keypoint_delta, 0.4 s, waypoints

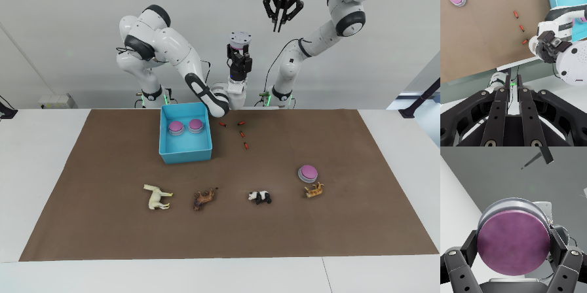R 84 411 794, -5 -100 -3, 53 0 -85, 79. L 210 350 773, -1 100 -1, -96 0 27, 12. Camera 891, 2 81 58, 100 -2 0

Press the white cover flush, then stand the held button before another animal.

R490480490550510512508498580 L500500500504500499495500501
